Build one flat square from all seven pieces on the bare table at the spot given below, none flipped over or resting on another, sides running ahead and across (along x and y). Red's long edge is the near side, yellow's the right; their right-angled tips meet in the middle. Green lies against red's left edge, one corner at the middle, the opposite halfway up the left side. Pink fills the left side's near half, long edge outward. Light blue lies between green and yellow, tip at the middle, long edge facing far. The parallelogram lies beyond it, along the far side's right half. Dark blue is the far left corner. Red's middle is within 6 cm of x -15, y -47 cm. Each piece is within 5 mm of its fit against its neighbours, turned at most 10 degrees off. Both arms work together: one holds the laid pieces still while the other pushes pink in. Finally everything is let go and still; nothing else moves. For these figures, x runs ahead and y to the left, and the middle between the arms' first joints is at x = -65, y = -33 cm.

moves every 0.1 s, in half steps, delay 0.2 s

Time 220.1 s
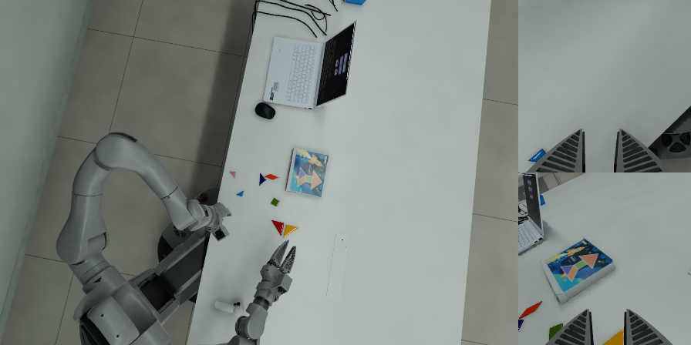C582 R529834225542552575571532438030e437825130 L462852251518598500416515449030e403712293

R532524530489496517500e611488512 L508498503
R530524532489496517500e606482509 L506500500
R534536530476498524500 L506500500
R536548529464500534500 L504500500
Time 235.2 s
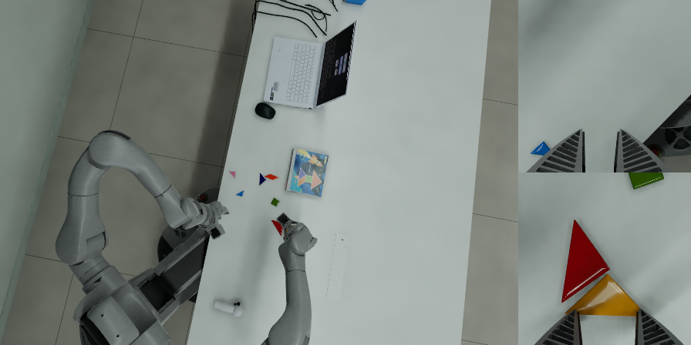C582 R533868235498600498575503566052e519743163 L461851252520598500415518450030e400711294

hold
R500502502
hold
hold
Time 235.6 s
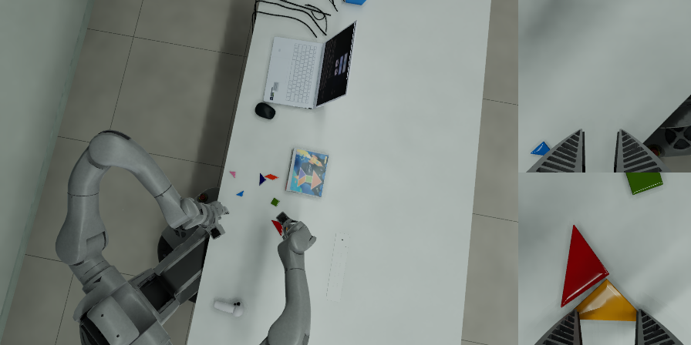C582 R533868236498600498575503566052e519743164 L461851252520598500415518450030e400711294

hold
hold
hold
hold
hold
hold
R500502500
hold
R500502498
R498502498
hold
R500504498
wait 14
R498502500
R498502502502498502500
R498502504502496502500
R498504506500494500500
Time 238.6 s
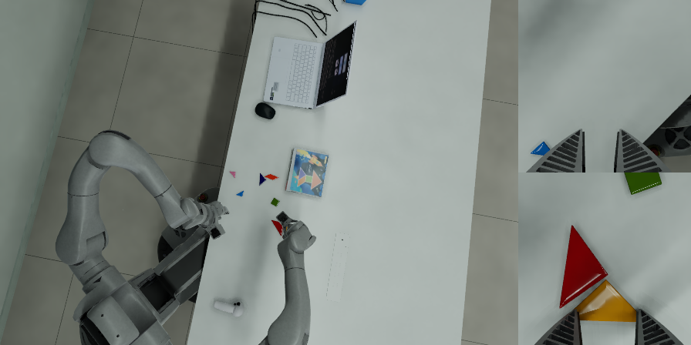C582 R533868236498600498575503566052e519743165 L461851252520598500415518450030e400711294

R496504506
R494502506
R494502506
R492502505
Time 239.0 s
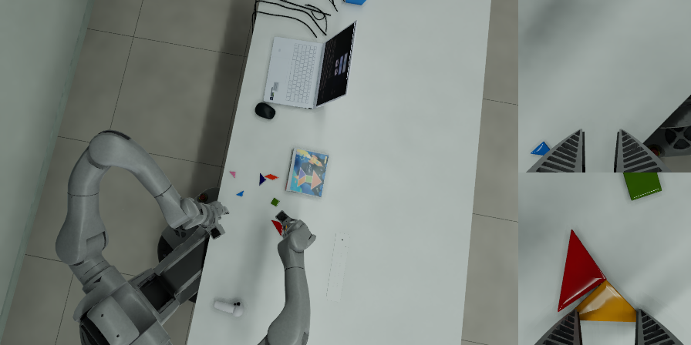C582 R532868237498600498574502568052e519743165 L461851252520598500415518450030e400711294

R492504505
R492504505
R494502504
R494502502
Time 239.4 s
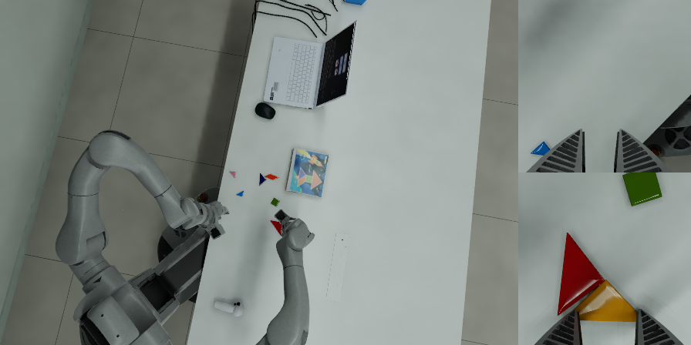C582 R531868238498600498574502568052e518743166 L461851252520598500415518450030e400711294

R496504500
R496504500
R496502500
R496502500
R496502500
R496502500
R496502500
R496502500
R496502500
R496502500
R496502500
R496502500
R496502500
R494502500
R492502499
R488502501
R484504501
R488502497
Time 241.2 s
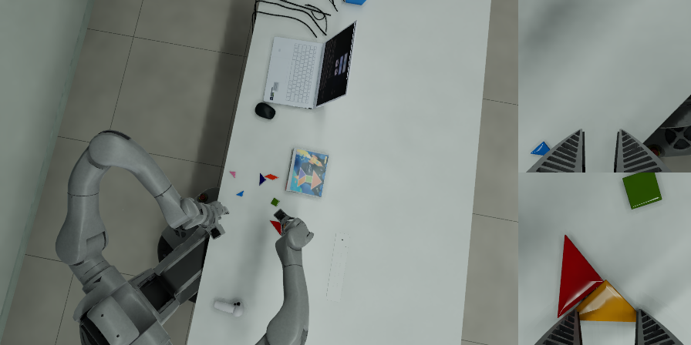C582 R531868239498600498574502568052e518744167 L461851252520598500415518450030e400711294

R490502495
R492504493
R493504491
R494502494
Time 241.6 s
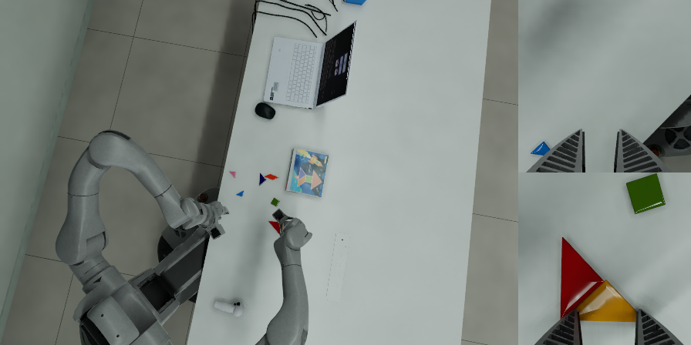C582 R530868239499600499573502568052e518743166 L461851252520598500415518450030e400711294

R494502494
R494504494
R496504494
R496502494
R496502494
R496504494
R496504494
R496502494
R496502494
R496502494
R496504494
R496504494
R496484494
R496466494
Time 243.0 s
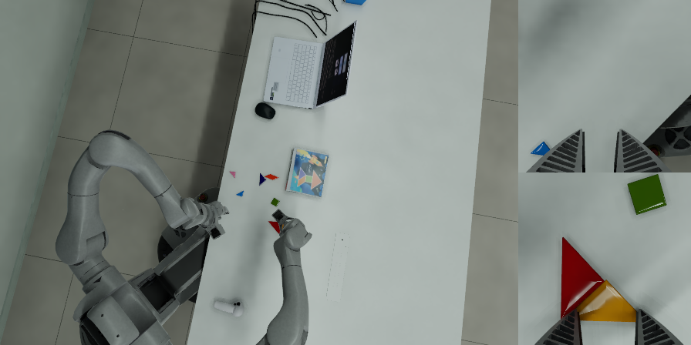C582 R529868239498600499573502568052e518743166 L461851252520598500415518450030e400711294

R500466506500484500500
R497476516502466498500
R490484529504442496487
R483484539504428496487
